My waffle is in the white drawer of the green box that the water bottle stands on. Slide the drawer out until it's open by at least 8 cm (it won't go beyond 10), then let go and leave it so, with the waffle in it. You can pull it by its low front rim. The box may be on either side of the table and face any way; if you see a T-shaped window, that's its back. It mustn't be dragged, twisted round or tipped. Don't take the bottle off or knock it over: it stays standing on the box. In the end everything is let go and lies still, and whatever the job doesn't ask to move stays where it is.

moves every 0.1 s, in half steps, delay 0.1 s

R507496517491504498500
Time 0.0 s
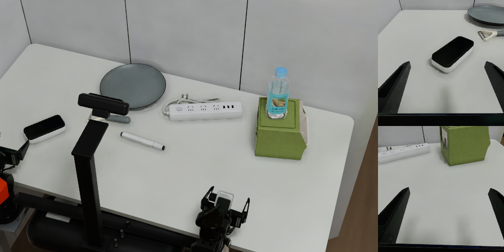C546 R529830503534506594594507466094 L372833558529511595596500470094

R513490534481506497500
R535490546473512501500
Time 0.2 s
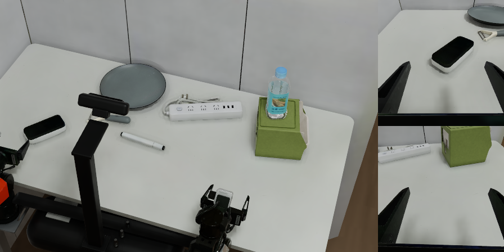C546 R530829507534510593594503465094 L372833558529511595596500470094

R551488550472512504500
R544488548476506504500
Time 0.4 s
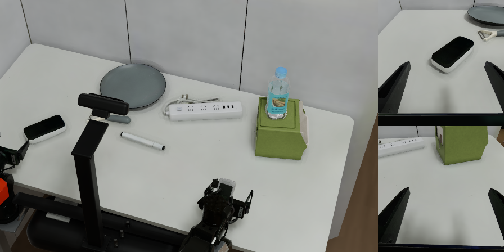C546 R535828511540519590591501460094 L372833558529511595596500470094

R543490542481500507500
R537492523491502505500
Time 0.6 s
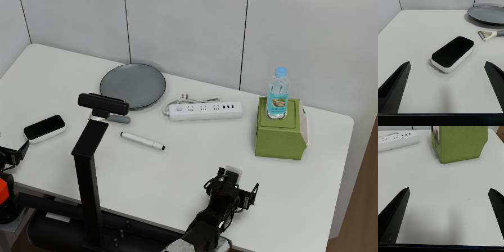C546 R535827516534525591594500465094 L372833558529511595596500470094

R565488517491514505500
R568488527488510508500
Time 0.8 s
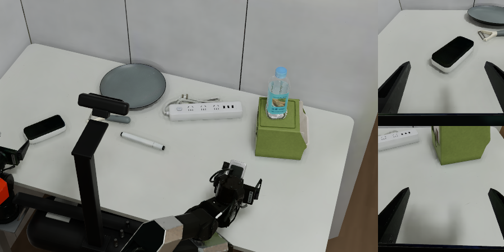C546 R542826517539528588592500460094 L372833558529511595596500470094

R569488533488502509500
R571490532492498508500
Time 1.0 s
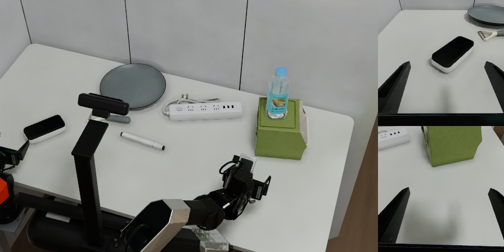C546 R547825521537533587592501461094 L372833558529511595596500470094

R576490527494502508500
R575494523494498508500
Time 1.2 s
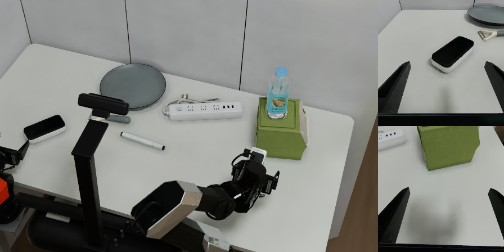C546 R554825523536536586592502460094 L372833558529511595596500470094

R577494523496496507500
R578498518496498509500
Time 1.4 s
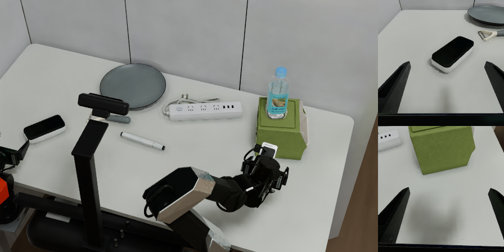C546 R561824526534538586593503462094 L372833558529511595596500470094

R576500519496496509500
R578502518496496507500
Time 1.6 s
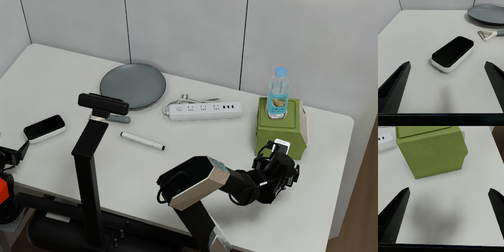C546 R568824528531540586593505464094 L372833558529511595596500470094

R576502519498494507500
R574504521498492509500
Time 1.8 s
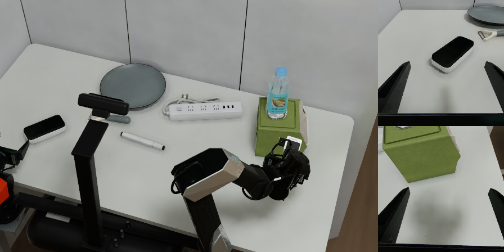C546 R573824529529541586594506466094 L372833558529511595596500470094

R575506523498492509500
R575506523498492507500
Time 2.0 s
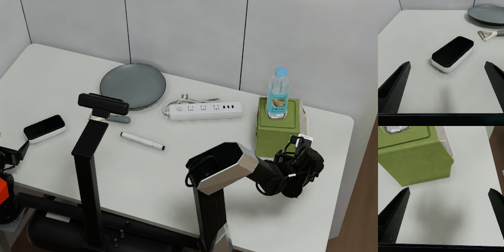C546 R582824532524543587595509469094 L372833558529511595596500470094

R570508528498490507500
R570508535500488506500
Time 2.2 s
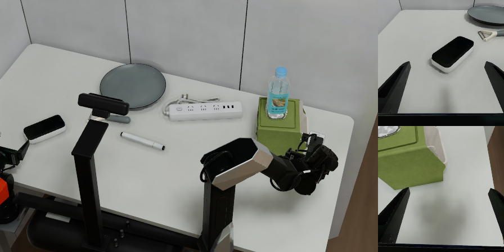C546 R587825534521544587595510472094 L372833558529511595596500470094

R566510538500486506500
R560512546498484507500
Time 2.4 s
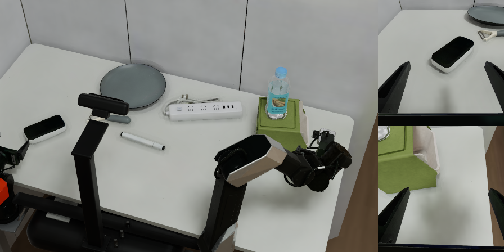C546 R593825537517544588596512476094 L372833558529511595596500470094

R552510552497482505500
R541508551499482504500
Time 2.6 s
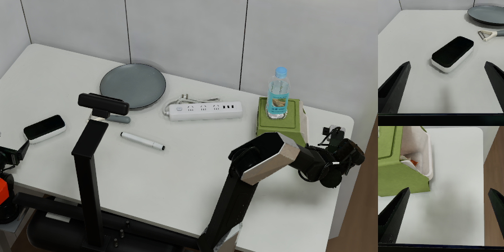C546 R599827541511546588597513481094 L372833558529511595596500470094

R528506536501488504500
R517504533501490502500
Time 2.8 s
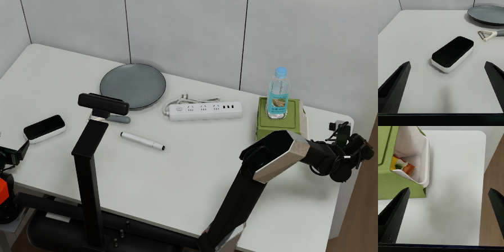C546 R603828546505546589598515487094 L372833558529511595596500470094

R509502533499490502500
R507498533498490501500
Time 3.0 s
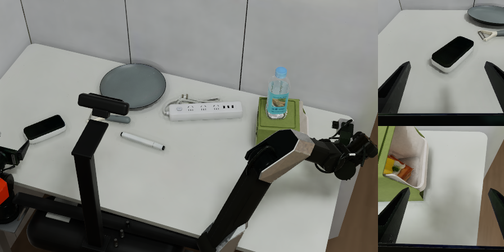C546 R604828548503546589598515489094 L372833558529511595596500470094

R507500527500492500500
R506502521501494502500
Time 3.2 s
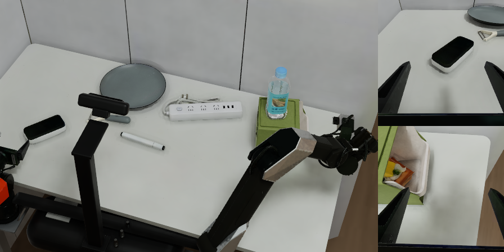C546 R605828552500547588599515492094 L372833558529511595596500470094

R503502518501494502500
R503502518
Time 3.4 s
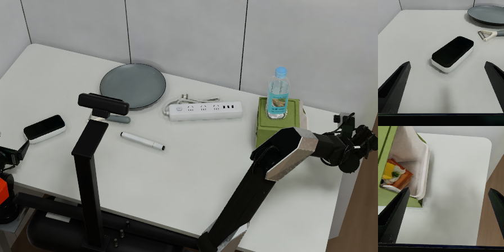C546 R605828553498547588599515494094 L372833558529511595596500470094

R503502518501494502500
R503502518499494502500
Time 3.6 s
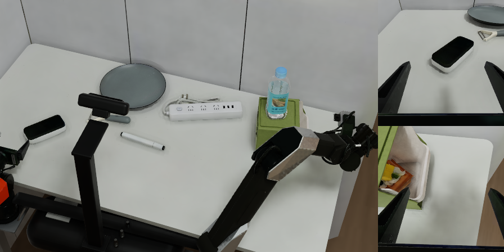C546 R605828555497547588599515495094 L372833558529511595596500470094

R503502512
R502500508
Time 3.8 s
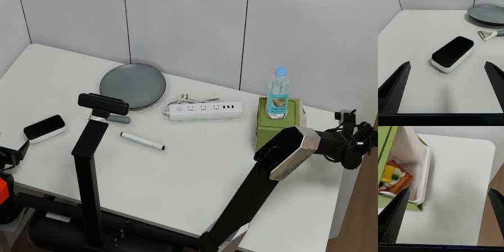C546 R605828556495547588599516497094 L372833558529511595596500470094

hold
hold
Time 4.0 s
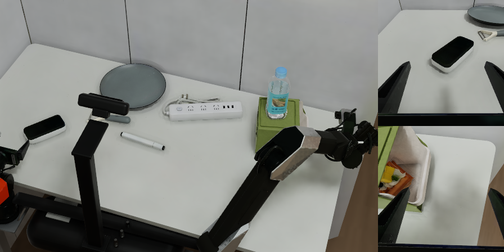C546 R606828556495547588599516497094 L372833558529511595596500470094

hold
hold
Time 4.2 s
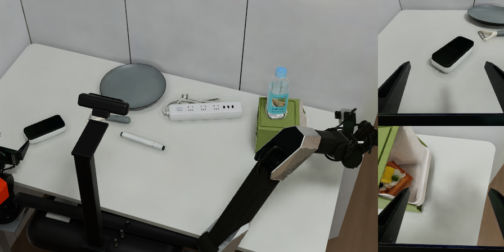C546 R606828556495547588599516497094 L372833558529511595596500470094

R503508526498504499500
R507514550494508500500
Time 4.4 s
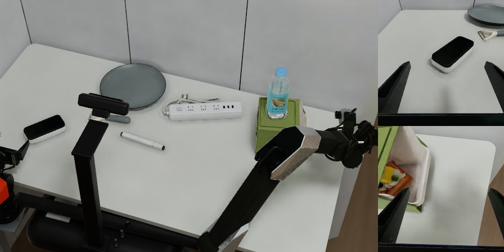C546 R606828558496548588598517495094 L372833558529511595596500470094

R504514569494506500500
R504510576494508500500
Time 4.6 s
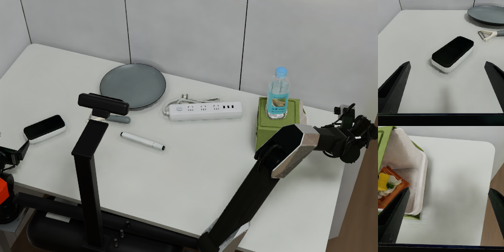C546 R606830562498550587598517492094 L372833558529511595596500470094

R498512577493508498500
R493514574493508498500
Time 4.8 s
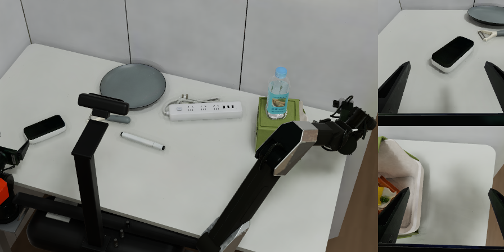C546 R607831571502553585598517487094 L372833558529511595596500470094

R494510547496504499500
R490520532499502498500
